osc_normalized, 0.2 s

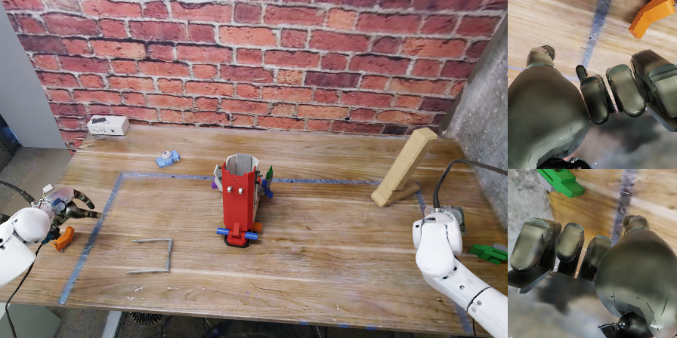R 565 -515 58, -1 -33 -94, -85 50 -17, 33, tips -1 -139 246, 1 -180 247, 12 -136 156, 36 -137 150, 50 -146 133. L 549 465 106, 22 -37 -90, 63 76 -16, 39, tips -44 146 230, -42 196 227, -16 150 130, 6 152 125, 21 163 111. Camera 35 -25 880, 68 4 -74, 7 -100 0

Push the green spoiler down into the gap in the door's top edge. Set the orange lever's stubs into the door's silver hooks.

[-0.004, -0.120, 0.020, -0.069, 0.024, 0.024, 0.27, 0.000, 0.000, 0.000, 0.000, 0.000, 0.000, 0.000, 0.000, 0.000, 0.000, 0.000, 0.000, 0.000, 0.000, 0.000, -0.038, 0.111, -0.038, 0.054, -0.012, 0.076, 0.13, 0.000, 0.000, 0.000, 0.000, 0.000, 0.000, 0.000, 0.000, 0.000, 0.000, 0.000, 0.000, 0.000, 0.000, 0.000]
